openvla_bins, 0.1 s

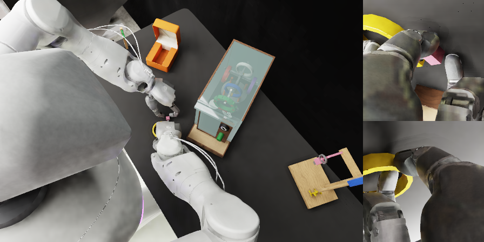R -91 59 988, -24 28 93, -36 86 -35, 3, tips -42 -86 188, -40 -95 188, -23 -75 100, -5 -78 94, 15 -85 83. L -56 -21 1021, 4 61 79, 99 -14 6, 16, tips -39 84 193, -38 107 192, -17 76 102, 2 79 96, 21 80 84. Camera 948, 0 -37 -93

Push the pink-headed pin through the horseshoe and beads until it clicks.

128 128 128 128 128 128 0 128 128 128 128 128 128 128 128 128 128 128 128 128 128 128 128 127 128 128 128 129 0 131 134 124 130 121 124 128 128 128 128 128 128 128 128 128
